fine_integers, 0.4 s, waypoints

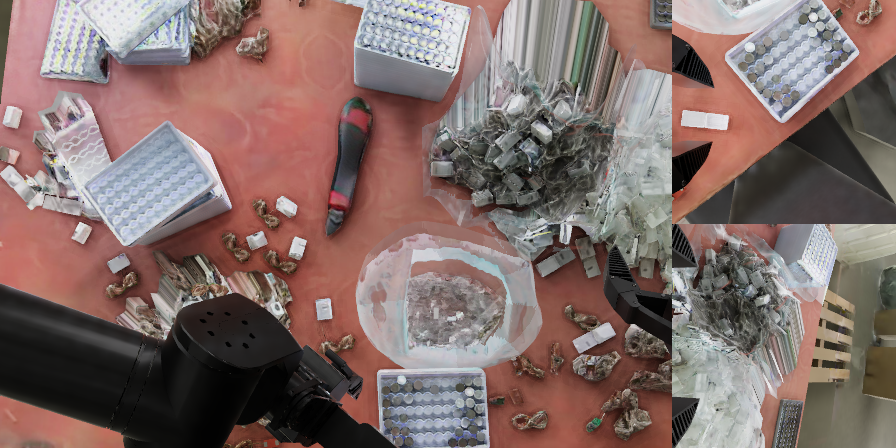R 372 -337 174, 78 20 -59, 24 -97 0, 94. L 174 -5 67, -17 -25 -95, -79 61 -2, 45. Camera 241 -6 956, 17 1 -99, 3 -100 0
37195,-33703,17356,-26821,-3327,-13679,9439,17397,-549,6688,12571,-25761,2142,4517

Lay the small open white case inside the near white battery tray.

37195,-33703,17356,-26821,-3327,-13679,9440,16415,-247,5116,11287,-26522,1693,4602
